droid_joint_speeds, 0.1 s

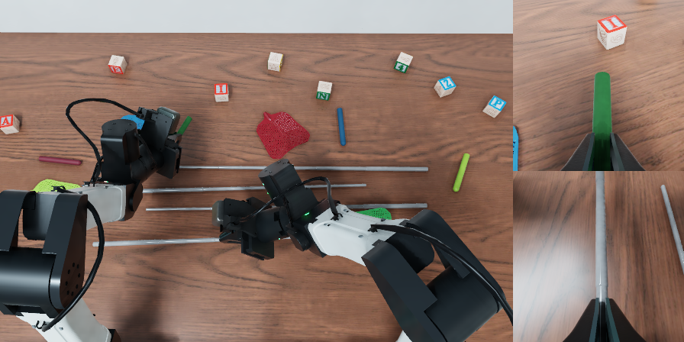R joints 37 102 43 4 -42 -39, 231 57 66, -5 80 -60, 100 2 -6, 7. L joints -5 107 43 29 19 11, 442 171 72, 75 -36 -55, -43 -90 2, 12. Camera 3 -16 893, 41 2 -91, 1 -100 -2

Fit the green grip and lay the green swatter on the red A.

[-0.26, -0.05, 0.04, -0.30, -0.13, -0.33, 0.99, 0.12, -0.06, 0.04, -0.20, 0.31, 0.33, 0.92]
